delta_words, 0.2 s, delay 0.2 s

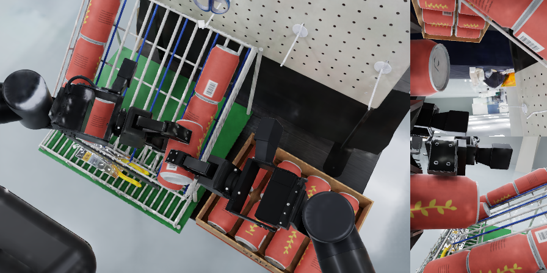R -46 787 295, -77 44 46, 47 88 -4, 63. L -41 787 336, 94 28 -20, 26 -96 -12, 79. Camera 1111, 0 91 41, 100 0 0

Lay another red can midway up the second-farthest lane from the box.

R right 1 tipaway 0 close 41 L right 1 up 1 away 1 tipaway 0 close 56
